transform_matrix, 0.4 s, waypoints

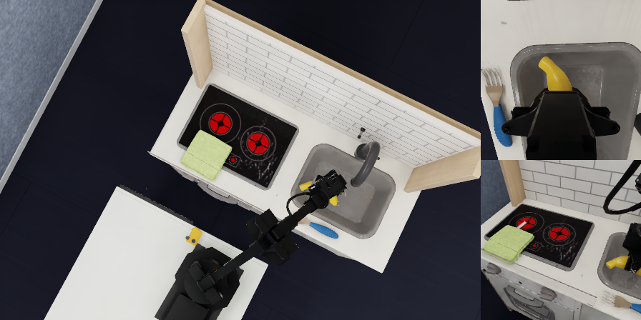R 355 -144 22, 0 1 -100, 100 2 0, 31. Camera 147 0 1445, 11 6 -99, 50 -86 1
matrix: -0.020 1.000 0.003 0.355 1.000 0.020 0.013 -0.144 0.013 0.004 -1.000 0.022; gripper: 0.031

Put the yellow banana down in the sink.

matrix: -0.018 1.000 0.004 0.355 1.000 0.018 0.004 -0.157 0.004 0.004 -1.000 -0.008; gripper: 0.005
